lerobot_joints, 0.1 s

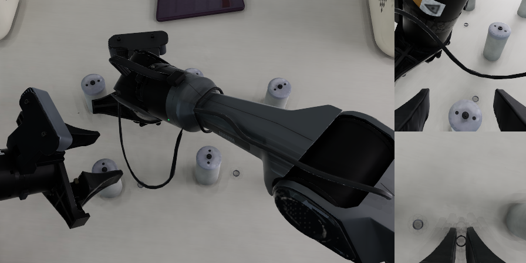R joints 48 134 -100 -23 45 55, 396 39 23, 41 1 -91, 11 -99 3, 11. L joints -14 91 -24 67 -40 -30, 271 101 101, 41 -71 -57, -86 -51 0, 61. Camera -2 -6 701, 46 -3 -89, -1 -100 3
{"right_j1.pos": 47.5, "right_j2.pos": 133.6, "right_j3.pos": -99.6, "right_j4.pos": -23.0, "right_j5.pos": 45.4, "right_j6.pos": 55.1, "right_grip.pos": 11, "left_j1.pos": -14.1, "left_j2.pos": 91.5, "left_j3.pos": -24.2, "left_j4.pos": 67.1, "left_j5.pos": -39.5, "left_j6.pos": -30.4, "left_grip.pos": 61}

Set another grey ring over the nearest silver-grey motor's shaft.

{"right_j1.pos": 47.4, "right_j2.pos": 132.1, "right_j3.pos": -100.5, "right_j4.pos": -23.6, "right_j5.pos": 45.2, "right_j6.pos": 55.3, "right_grip.pos": 10, "left_j1.pos": -14.1, "left_j2.pos": 91.5, "left_j3.pos": -24.2, "left_j4.pos": 67.1, "left_j5.pos": -39.5, "left_j6.pos": -30.4, "left_grip.pos": 63}
